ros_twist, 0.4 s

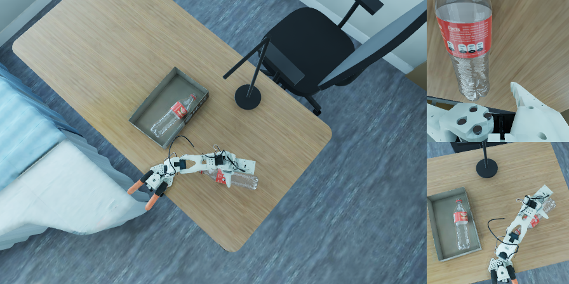R 199 -213 101, 27 -31 -91, 86 50 9, 91. Camera 40 -228 1191, 16 13 -98, 64 -77 1

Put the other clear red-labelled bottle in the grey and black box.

twist: {linear: {x: -0.011, y: -0.031, z: -0.006}, angular: {x: -0.04, y: -0.02, z: -0.09}}
gripper: {position: 0.092}
